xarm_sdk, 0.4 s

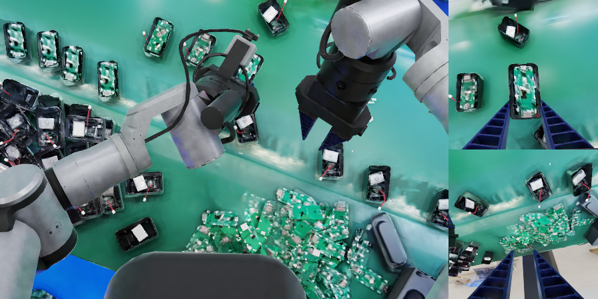R 357 -187 183, -30 15 -94, -57 -82 5, 30. L 499 -65 73, 55 -32 -77, -50 -86 0, 42. Camera 137 -38 1142, 21 0 -98, 1 -100 0
right.set_servo_cartesian([356.8, -187.3, 183.5, 177.3, 19.5, -35.4])
right.set_gripper_position(250)
left.set_servo_cartesian([499.3, -65.5, 72.7, 179.8, -39.6, -30.0])
left.set_gripper_position(347)

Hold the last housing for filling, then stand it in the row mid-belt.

right.set_servo_cartesian([357.2, -187.3, 183.8, 177.3, 19.3, -35.4])
right.set_gripper_position(246)
left.set_servo_cartesian([530.3, -59.4, 40.0, 179.9, -39.7, -29.2])
left.set_gripper_position(0)
